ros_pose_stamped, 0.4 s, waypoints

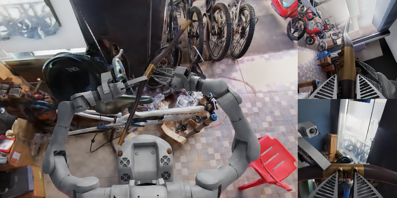R 578 -57 1525, 50 77 -39, 86 -49 14, 28. L 558 8 1504, 40 -91 -8, -27 -20 94, 35. Camera 18 7 2434, 42 -2 -91, -3 -100 1
right_pose: {position: {x: 0.5780, y: -0.0571, z: 1.5251}, orientation: {x: -0.702, y: -0.451, z: -0.503, w: 0.225}}
right_gripper: {position: 0.0282}
left_pose: {position: {x: 0.5583, y: 0.0080, z: 1.5042}, orientation: {x: 0.734, y: 0.031, z: 0.248, w: 0.632}}
left_gripper: {position: 0.0352}

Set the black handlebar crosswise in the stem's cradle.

right_pose: {position: {x: 0.5647, y: -0.0669, z: 1.5288}, orientation: {x: -0.710, y: -0.396, z: -0.515, w: 0.272}}
right_gripper: {position: 0.0276}
left_pose: {position: {x: 0.5603, y: 0.0052, z: 1.5112}, orientation: {x: 0.718, y: 0.046, z: 0.257, w: 0.646}}
left_gripper: {position: 0.0000}
